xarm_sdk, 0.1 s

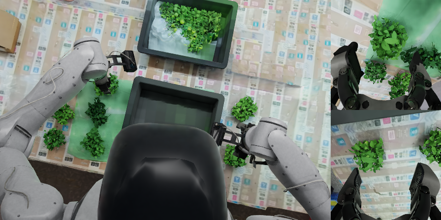R 249 -238 111, 3 12 -99, 98 -21 0, 84. L 409 232 89, 0 -1 -100, -93 -36 0, 80. Camera 136 -7 1276, 16 2 -99, 11 -99 0
right.set_servo_cartesian([248.9, -238.3, 111.3, 179.8, -7.1, 77.9])
right.set_gripper_position(595)
left.set_servo_cartesian([408.9, 232.2, 89.2, -179.9, -0.4, -68.6])
left.set_gripper_position(563)

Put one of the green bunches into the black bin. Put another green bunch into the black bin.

right.set_servo_cartesian([211.2, -239.1, 94.9, 179.8, -1.3, 87.1])
right.set_gripper_position(591)
left.set_servo_cartesian([409.9, 233.4, 90.1, -180.0, -0.2, -68.5])
left.set_gripper_position(558)
